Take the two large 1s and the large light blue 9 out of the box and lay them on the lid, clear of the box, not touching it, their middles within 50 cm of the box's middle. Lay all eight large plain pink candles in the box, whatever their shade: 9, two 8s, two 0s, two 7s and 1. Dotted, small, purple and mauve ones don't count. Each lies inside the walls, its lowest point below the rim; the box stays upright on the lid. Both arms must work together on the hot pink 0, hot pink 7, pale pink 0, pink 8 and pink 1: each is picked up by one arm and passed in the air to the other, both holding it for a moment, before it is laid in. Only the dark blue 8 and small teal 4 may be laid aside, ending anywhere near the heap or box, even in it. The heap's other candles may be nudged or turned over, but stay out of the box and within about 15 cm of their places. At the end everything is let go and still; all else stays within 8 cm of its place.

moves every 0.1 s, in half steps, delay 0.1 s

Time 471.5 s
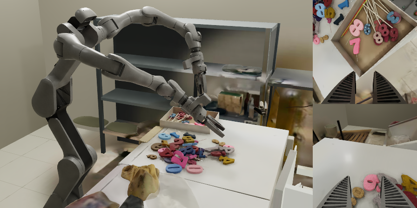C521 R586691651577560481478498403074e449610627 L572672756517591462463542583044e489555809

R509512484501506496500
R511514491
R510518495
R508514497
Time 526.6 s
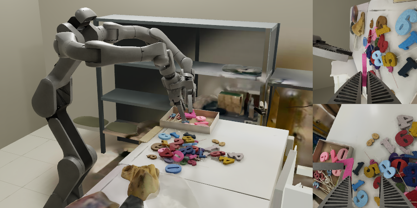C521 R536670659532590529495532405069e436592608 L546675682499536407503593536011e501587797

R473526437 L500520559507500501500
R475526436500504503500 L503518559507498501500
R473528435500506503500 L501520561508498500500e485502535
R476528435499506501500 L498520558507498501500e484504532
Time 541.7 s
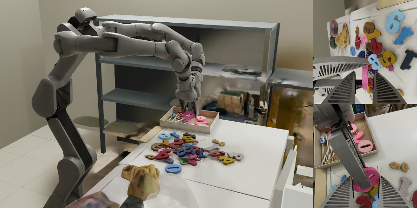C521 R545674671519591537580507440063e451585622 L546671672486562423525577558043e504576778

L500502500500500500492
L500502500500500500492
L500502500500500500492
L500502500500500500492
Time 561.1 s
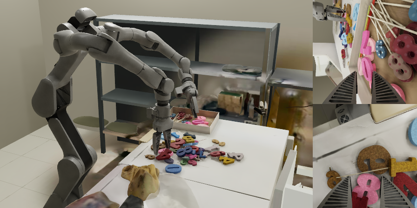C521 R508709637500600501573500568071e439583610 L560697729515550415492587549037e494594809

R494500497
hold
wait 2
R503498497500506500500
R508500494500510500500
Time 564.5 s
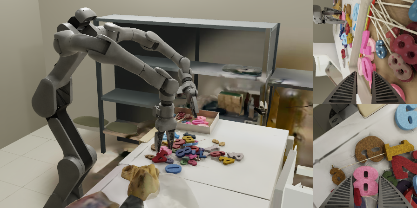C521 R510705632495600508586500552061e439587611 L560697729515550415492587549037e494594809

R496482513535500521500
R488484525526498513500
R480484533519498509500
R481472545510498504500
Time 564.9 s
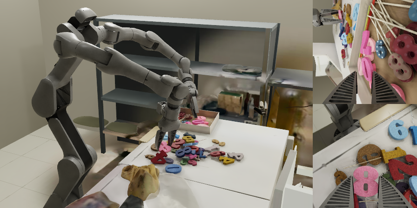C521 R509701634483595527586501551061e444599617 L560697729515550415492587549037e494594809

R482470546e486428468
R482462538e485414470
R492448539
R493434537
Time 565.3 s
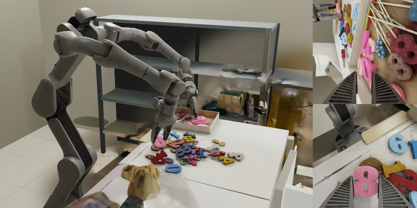C521 R504696642481594529585501552061e442589613 L560697729515550415492587549037e494594809

R490426529
R498448517
R500478506e500476500
R499496504e503488503
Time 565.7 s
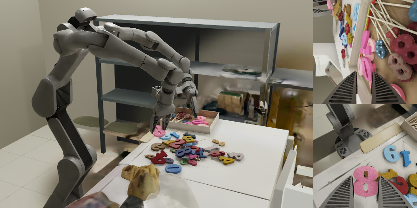C521 R502686646482594529585500552061e439580611 L560697729515550415492587549037e494594809

R503494508
R505494510
R503496508
R502496510
R500496508
R500496508
R502496507
R502496507
R502496507
R500496508
R500496508
R502496507
R502496507
R500496508
R500496508
R500496508
R500496508
R500496508
R500496508
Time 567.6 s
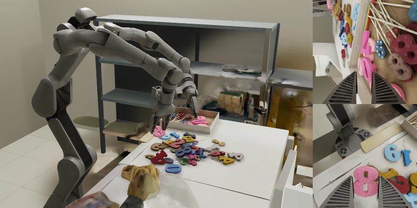C521 R502686646482594529586500552061e440578611 L560697729515550415492587549037e494594809

R500498506
hold
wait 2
R522494515504516501500 L496474504
R544488526509530502500 L495446509501500499500
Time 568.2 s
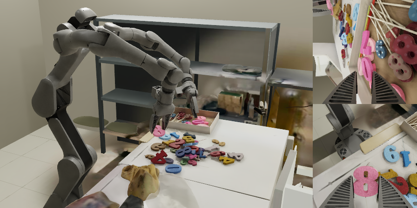C521 R503685647483594531586499550061e440579611 L560697729515550415492587549037e494593810

R555488529509536502500 L490432491500496492508
R557488530510536501500 L483432471499492486508
R551488527509532502500 L478444456501488482505
R548488525507530501500e510494509 L477450449500486479500
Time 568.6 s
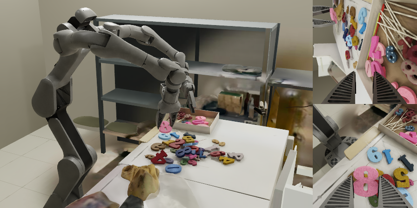C521 R513682653489591540596498529061e441580612 L555687726520551416496586551044e486586821

R538492521504524501500e509490508 L478460453499488483500
R536492514504524501500 L475464456499488483500
R539490520507526501500 L474466452501488482500
R538490518506524500500 L493440445498490479500
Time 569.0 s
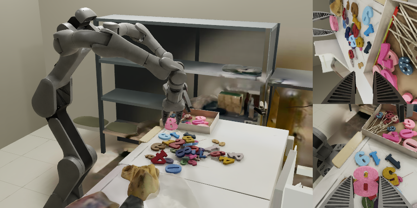C521 R520680658496589546599498512061e442579613 L547684717531550419500585552044e477583830

R539490522506524500500 L509418437497490473500
R542488525507526501500 L493430437500490473500
R539486522506522503500 L489442444499490477500
R536488522506522503500 L481456447498490482500
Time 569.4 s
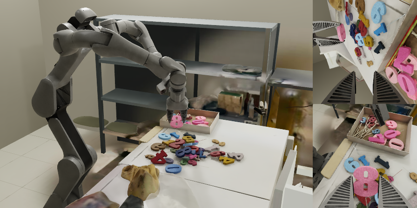C521 R528678662504587550600499495061e443579614 L544674706544544422509585553044e476580830

R542490522507526501500 L471468446501490482500
R536492522507524501500 L465476452502492486500
R534492523507522501500 L470482453502492489500
R534492523506522503500 L477488457502494489500e568498429
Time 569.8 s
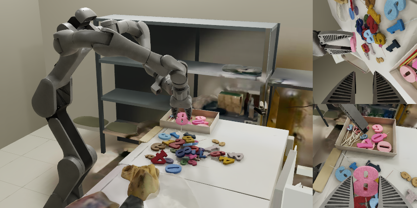C521 R535676666512584553598500478061e444579615 L540666697554538425516583554044e481581825

R529492521504520501500 L477490457501496490500e565500426
R521496516504514501500 L486486465500498492500
R519492515504512501500 L495498473
R522492512503514500500 L502508480501498499500
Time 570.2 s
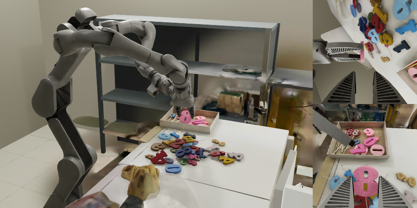C521 R540675669517583554594502467061e444579615 L537663689559535427519582554044e491582814

R519494512503512500500 L508512485
R515494511503508500500 L505514488
R515492508503508500500 L507512493
R513494507501508501500 L508510494
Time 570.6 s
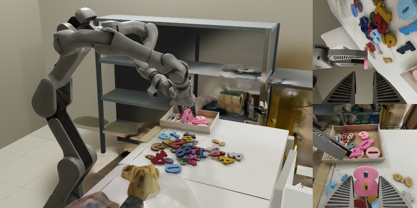C521 R543674671521582554592503460061e445579616 L538664686559534427520581554044e495583809

R512496508501508501500 L508508494
R513494509503506500500 L507508493501498499500
R509496508503506500500 L507508495
R506498505 L504508498
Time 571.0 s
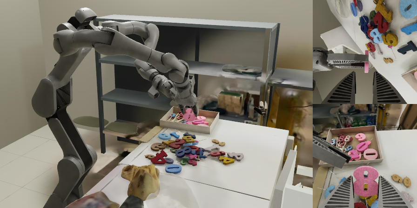C521 R545673672523581554590503456061e445579616 L539664684560534427520581555044e496583807

R502500504 L503504503
R502498504 L503504503
R502498504 L503502503
R502498504 L503504503
R503498503 L503504503
R501498501 L503504503
R500498503 L503502503
R502498504 L503502503
R503498503
R503498503
R501498501
hold
R503498503
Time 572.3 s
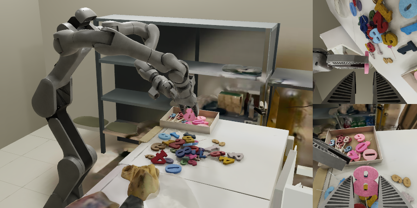C521 R546674672524581554589504455061e445579616 L539665684560534428520581555044e497584806

R503498503
R501498501
hold
R502498504
R502498504
R501498501
hold
R503498503
R502498504
R501498501
hold
R500498503 L512510490
R502498504 L525516482501502496500
R503498503 L520518481
R501498501 L512516481
R501498501 L508512480
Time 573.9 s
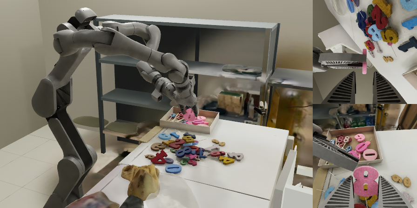C521 R546674672524581554589504455061e445579616 L544667681561533428522580556044e498585803

R503498503 L505512483
R503498503 L500508489
R501498501 L500506489
L501504487
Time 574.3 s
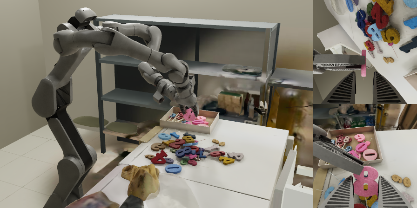C521 R546674672524581554589504455061e445579616 L546669679561534428522580556044e499586800

R503498503 L501506487
R503498503 L500506489
L501506490
L501504490
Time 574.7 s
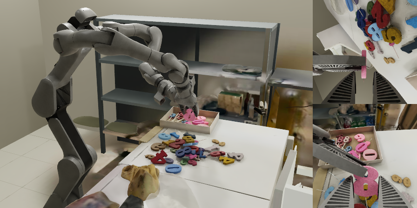C521 R546674672524581554589504455061e445579616 L547669677561534428522580556044e500587798

L498502493500502500495
L494502495500502500495
L494500497500502500492
L494500497500502500492
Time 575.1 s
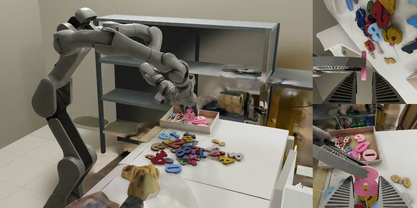C521 R546673672524581554589504455061e445579616 L548670677561534428522580556038e500587798

L496500496500502500492
L496500496500502500492
L497500497500502500492
L497500497500502500492
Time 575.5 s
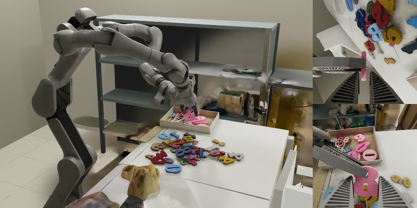C521 R546673672524581554589504455061e445579616 L548670677561534428522580556025e500587798

L497498497500502500492
L496498499500500500492
L499498499500500500493
L499500499500500500494
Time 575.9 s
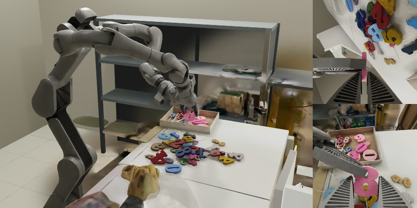C521 R546673672524581554589504455061e445579616 L547670676560534428522580556013e500587798

L499500499500500500495
L499500499500500500495
L497500500500502500495
L497500500500502500506
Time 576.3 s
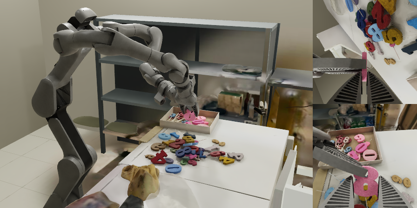C521 R546673672524581554589504455061e445579616 L547670676560534428522580556011e500587797

L499500499
hold
hold
R500500500500500500516
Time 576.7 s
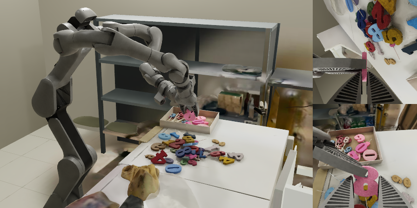C521 R546673672524581554589504455061e445579616 L547670676560534428522580556012e500587798

R500500500500500500516
R500500500500500500510
hold
hold
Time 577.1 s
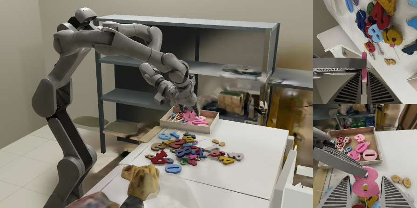C521 R546673672524581554589504455075e445579616 L547670676560534427522580556012e500587798

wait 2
R492482485
R487464469499502501500
R483478460497514503500 L511504529496488504500
R478502456496524504500 L522510556492478509500
R477512463496522504500 L521514554492480509500
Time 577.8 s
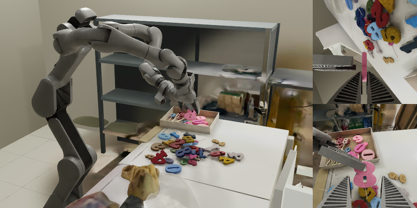C521 R544669668527581552586504449075e442575613 L549670680563534430518581555012e500588799

R477514463496524504500 L519516556491480510500
R474520457495528506500 L524516565489476512500
R474520463496524507500 L518516557493478510500
R476518464497524506500e471504479 L518518557493478510500
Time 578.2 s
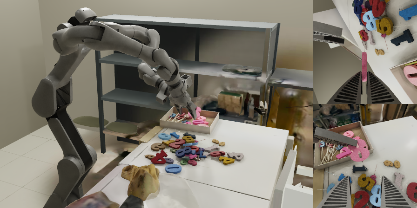C521 R541672661533583545576505435075e435572608 L554673691570534437505586552012e497592805

R474522457496530504500e465508476 L524516563492476512500e479528532
R479516470497524506500 L518518557493480510500e479526532
R478516471499524504500 L514530562493478513500
R480512465497528503500 L520526567491476513500
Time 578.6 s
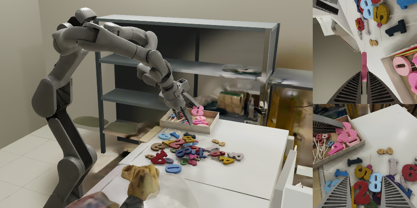C521 R537676653538585536563506422075e430573604 L558675701576536446491588547012e493595810

R479512470497524503500 L517520556492480509500
R479514470499524501500 L517524559493478510500
R476518464499528501500 L520524564492476512500
R477516468499524501500 L514522556495480509500
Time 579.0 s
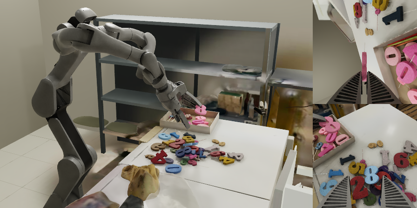C521 R534678647543586528547505412075e425574601 L563678713581538456478590538012e491598813

R476520467499524501500e468522484 L515526557493480510500
R471524463499528501500e462528482 L520526564492476512500
R473520473501524501500 L515526557493480510500
R475520471501524501500 L514528559493480510500e482518516
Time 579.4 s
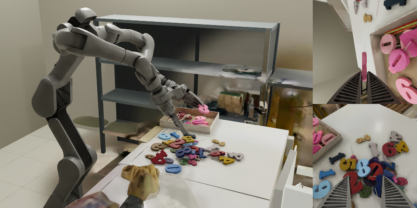C521 R530681640547586518530504405075e418577598 L567681723584542466467590529012e488599816

R479518467501530499500 L520528564492476512500e481518518
R480518474501524499500 L508538559495480512500
R478528474501524499500 L510542560496480510500
R479532470501528499500 L517538562495478512500
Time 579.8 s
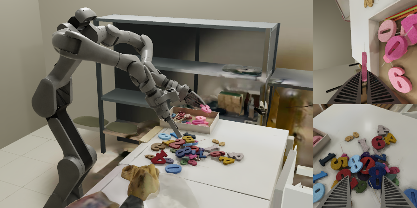C521 R527683633551585509512504401075e413580597 L572685734586546476458589518012e485601819

R481528480503520500500 L510530545498484509500
R487534485501514501500 L506532529497490506500
R489542485500514500500 L505536524497492503500
R488542489501512501500e496526499 L502534518497494503500
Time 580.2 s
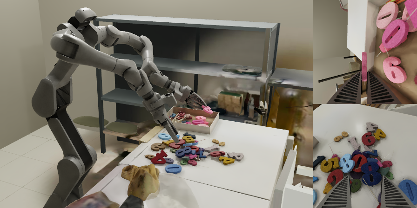C521 R526688629553585503499504400075e410583596 L575690742586549483452587511012e484603820

R491536498501506501500 L497530506
R500528500 L497524500
R506522497500502500500 L496522499
R508516497 L496518499
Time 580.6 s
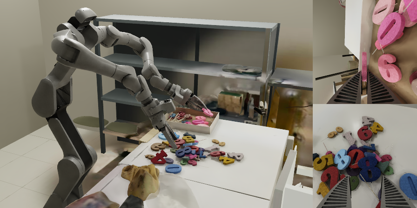C521 R524695628552585501495504400075e410587596 L575695744585550485451587510012e484605819

R507512501 L497516497
R507512501500502497500 L497514497
R507510501 L496514499
R504510498 L496514499
